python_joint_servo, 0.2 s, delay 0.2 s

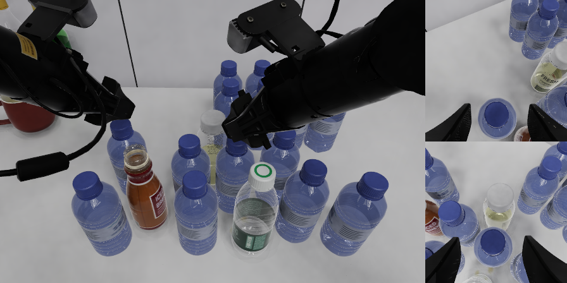R joints 40 86 -59 -2 26 -1, 318 -59 207, 52 42 -74, 63 -78 1, 53. L joints -29 82 -58 1 27 0, 352 127 203, 59 -32 -74, -48 -88 -1, 52. Camera 34 -16 440, 72 0 -70, 1 -100 1
right.servo_j([0.691, 1.508, -1.036, -0.030, 0.460, -0.022])
right.gripper.move(0.053)
left.servo_j([-0.510, 1.434, -1.008, 0.017, 0.472, 0.004])
left.gripper.move(0.052)

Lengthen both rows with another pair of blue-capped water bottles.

right.servo_j([0.685, 1.534, -1.036, -0.013, 0.449, -0.036])
left.servo_j([-0.507, 1.448, -0.982, 0.026, 0.466, -0.012])
left.gripper.move(0.053)
